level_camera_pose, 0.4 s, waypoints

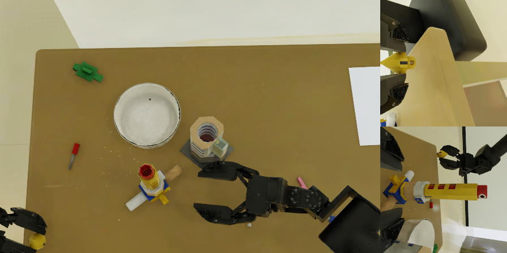R 17 1039 145, -95 26 14, 14 -1 99, 59. L -352 1111 39, 65 71 -28, 39 0 92, 35. Camera 1156, 0 96 27, 100 0 0
R504760286405526514514499599059 L412778260565571472539500592035

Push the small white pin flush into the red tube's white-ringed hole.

L428747277566571474537500593000
